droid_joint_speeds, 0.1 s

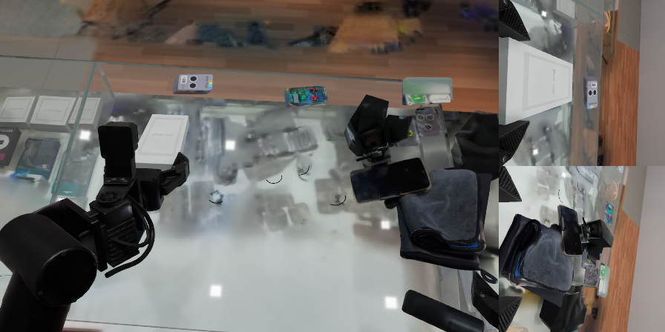R joints 22 -9 -30 -154 9 67 52, 372 -344 177, 79 18 -58, 25 -97 3, 103. L joints -11 23 -6 -120 53 61 40, 559 233 123, 80 3 -59, 4 -100 1, 92. Camera 164 27 804, 49 3 -87, 7 -100 0

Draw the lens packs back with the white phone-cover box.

[0.00, 0.00, 0.00, 0.00, 0.00, 0.00, 0.00, 0.00, -0.15, 0.02, -0.21, 0.27, -0.21, -0.24, -0.19, 0.51]
